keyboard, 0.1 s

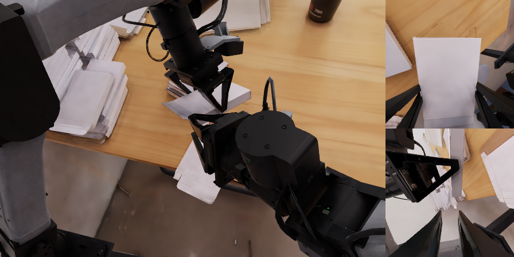R -31 393 208, -61 38 69, 2 88 -47, 31. L -17 443 298, 27 90 -34, 61 -43 -66, 86. Camera 558, -9 88 46, 100 10 0

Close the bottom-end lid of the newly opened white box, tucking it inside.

R> a3 f2 w4 x1 L> x3
